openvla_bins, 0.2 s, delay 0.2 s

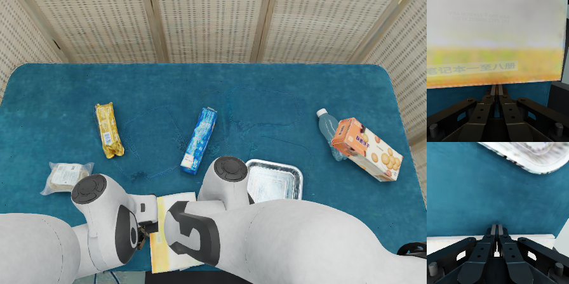R -26 239 827, -18 57 80, 26 81 -52, 1. L -199 263 817, 12 53 84, 16 82 -55, 1. Camera 880, 1 -37 -93

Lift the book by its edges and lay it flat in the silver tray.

127 124 118 128 128 128 0 129 125 120 128 128 128 0
